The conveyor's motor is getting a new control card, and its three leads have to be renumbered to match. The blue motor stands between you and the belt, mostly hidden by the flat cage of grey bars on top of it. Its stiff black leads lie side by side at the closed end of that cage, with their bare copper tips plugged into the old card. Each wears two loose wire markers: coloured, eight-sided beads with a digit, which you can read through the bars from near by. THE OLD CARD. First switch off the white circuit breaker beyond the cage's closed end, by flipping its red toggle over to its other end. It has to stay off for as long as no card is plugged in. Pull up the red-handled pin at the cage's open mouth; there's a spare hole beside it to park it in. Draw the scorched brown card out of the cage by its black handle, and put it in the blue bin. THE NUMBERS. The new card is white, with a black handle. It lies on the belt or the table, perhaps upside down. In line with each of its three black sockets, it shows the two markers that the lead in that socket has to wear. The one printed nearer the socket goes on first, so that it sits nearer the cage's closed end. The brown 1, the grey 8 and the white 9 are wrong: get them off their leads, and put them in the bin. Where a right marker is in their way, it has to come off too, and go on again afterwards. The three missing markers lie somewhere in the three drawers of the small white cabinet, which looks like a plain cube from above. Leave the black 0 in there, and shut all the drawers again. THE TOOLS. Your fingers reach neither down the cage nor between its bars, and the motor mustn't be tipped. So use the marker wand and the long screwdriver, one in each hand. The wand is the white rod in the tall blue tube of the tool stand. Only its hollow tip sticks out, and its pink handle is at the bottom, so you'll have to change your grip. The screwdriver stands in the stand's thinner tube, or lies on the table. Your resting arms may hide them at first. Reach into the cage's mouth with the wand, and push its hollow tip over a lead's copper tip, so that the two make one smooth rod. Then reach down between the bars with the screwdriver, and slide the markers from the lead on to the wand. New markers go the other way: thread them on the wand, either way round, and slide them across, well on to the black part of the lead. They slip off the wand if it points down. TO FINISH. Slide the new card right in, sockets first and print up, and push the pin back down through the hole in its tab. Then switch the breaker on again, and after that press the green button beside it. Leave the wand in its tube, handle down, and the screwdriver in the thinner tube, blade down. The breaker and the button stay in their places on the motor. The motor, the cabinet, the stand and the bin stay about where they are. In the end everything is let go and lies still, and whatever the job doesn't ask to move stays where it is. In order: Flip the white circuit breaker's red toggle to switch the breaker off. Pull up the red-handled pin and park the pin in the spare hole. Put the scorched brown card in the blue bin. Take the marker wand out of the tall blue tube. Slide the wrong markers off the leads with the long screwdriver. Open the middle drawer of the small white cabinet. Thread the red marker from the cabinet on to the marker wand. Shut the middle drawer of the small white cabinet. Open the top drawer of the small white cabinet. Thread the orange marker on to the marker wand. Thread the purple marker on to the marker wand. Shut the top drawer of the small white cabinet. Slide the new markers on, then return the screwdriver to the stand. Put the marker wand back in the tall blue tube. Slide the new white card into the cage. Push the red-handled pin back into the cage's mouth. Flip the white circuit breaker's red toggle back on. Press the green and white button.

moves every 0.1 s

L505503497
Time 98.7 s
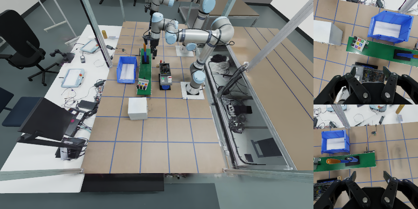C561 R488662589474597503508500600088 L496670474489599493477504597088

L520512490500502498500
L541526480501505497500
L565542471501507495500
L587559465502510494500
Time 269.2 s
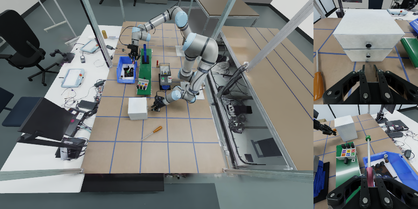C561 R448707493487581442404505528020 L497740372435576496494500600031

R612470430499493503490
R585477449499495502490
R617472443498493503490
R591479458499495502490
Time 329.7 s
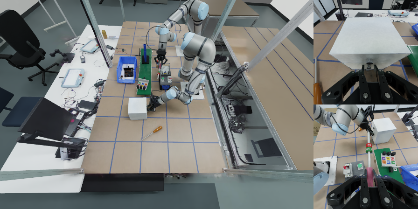C561 R516693464493586450401500515021 L487737371436577496494500600034

L511485500
L514481500
L515478501
L512468500
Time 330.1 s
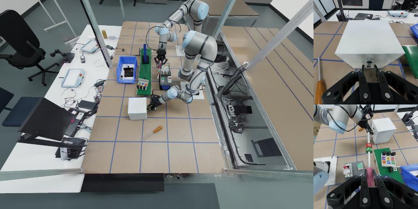C561 R516693464493586450401500515021 L489733371436577496494500600034

L509459500
L505461499
L503465499
L501477499
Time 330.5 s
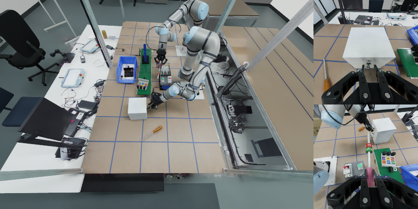C561 R516693464493586450401500515021 L490725371436577496494500600034

L499487499
L499494499
L498498499
hold
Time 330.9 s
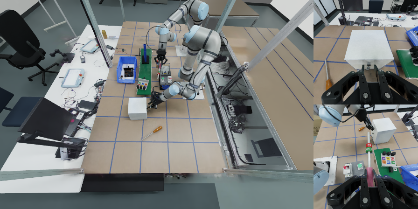C561 R516693464493586450401500515021 L490722371436577496494500600034

L499501500
L499502500
L498503500
L498503500
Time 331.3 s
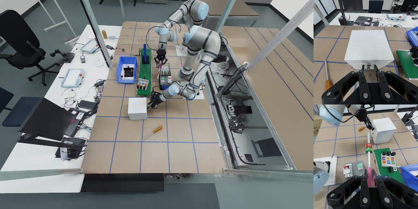C561 R516693464493586450401500515021 L489723371436577496494500600034

L498503500
L498503500
L499503500
L499503500
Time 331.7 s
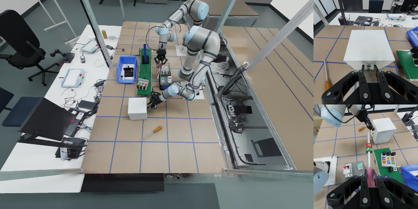C561 R516693464493586450401500515021 L488723371436577496494500600034

L500502500
hold
L501501500500500500465
L501501500500500500465
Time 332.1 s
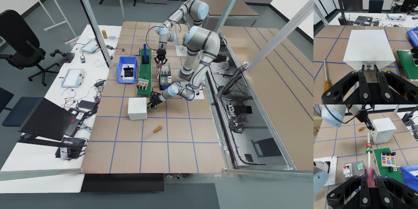C561 R516693464493586450401500515021 L488724371436577496494500600034

L501501500500500500465
hold
L501501500501500500479
L501501500501500500485
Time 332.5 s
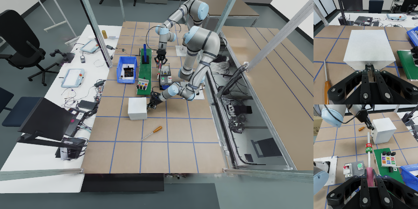C561 R516693464493586450401500515021 L488724371436577496494500600015

L501501500501500500485
L501501500500500500485
hold
hold
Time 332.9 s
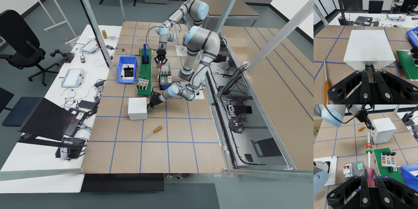C561 R516693464493586450401500515021 L488724371436576496494500600015

hold
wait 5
L506501500
L512501501
L518501501
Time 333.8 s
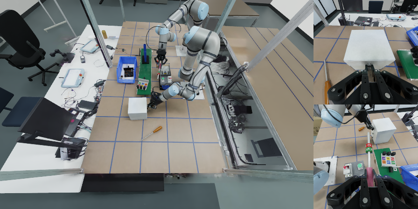C561 R516693464493586450401500515021 L489724371435576496494500600015

L522501502
L524501502
L525501502
L526501502
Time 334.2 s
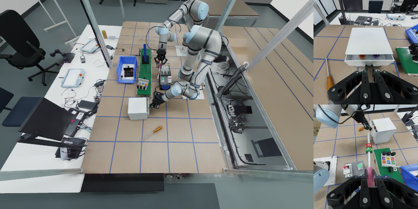C561 R516693464493586450401500515021 L494724371435576496494501600015

L526501502
L526501502
L526500502
L526500502
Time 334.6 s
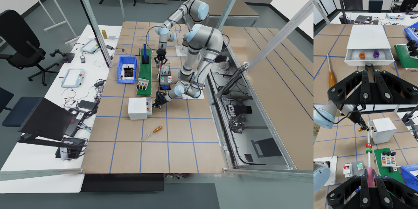C561 R516693464493586450401500515021 L500724371436576496494500600015

L526500502
L525500502
L524500501
L520500501
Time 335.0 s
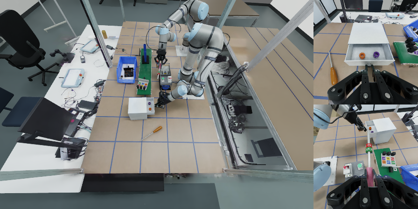C561 R516693464493586450401500515021 L506724372436576496494500600015

L518500501
L517500501
L516500501
L515500501
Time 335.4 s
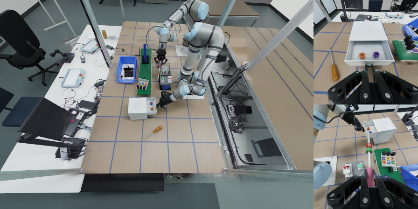C561 R516693464493586450401500515021 L510724372436576496494500600015

L514499501
L513499501
L511499501
L510499501
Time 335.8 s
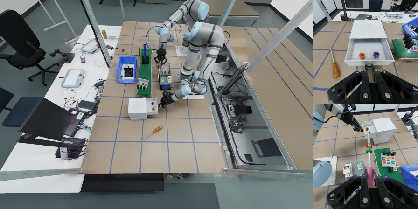C561 R516693464493586450401500515021 L514724372436577496494500600015

L509499501
L508499501
L508499500
L507499500
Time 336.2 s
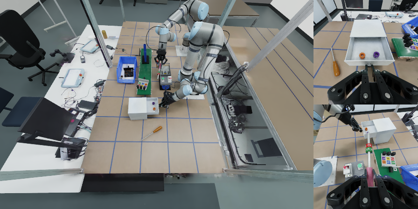C561 R516693464493586450401500515021 L516724372436577496494500600015

L506500500
L506500500
L505500500
L505499501
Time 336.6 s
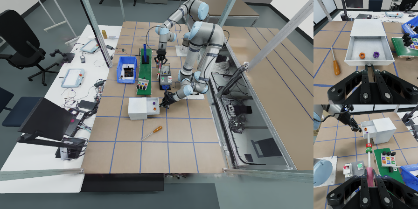C561 R516693464493586450401500515021 L517724372436577496494500600015

L505499501
L505499501
L504499501
L504499500
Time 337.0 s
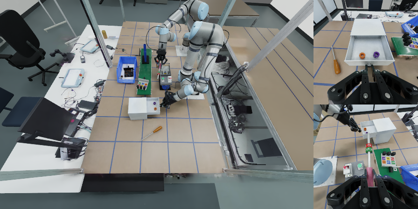C561 R516693464493586450401500515021 L518724373436577496494500600015

L504499500
L504499500
L504499500
L504499501
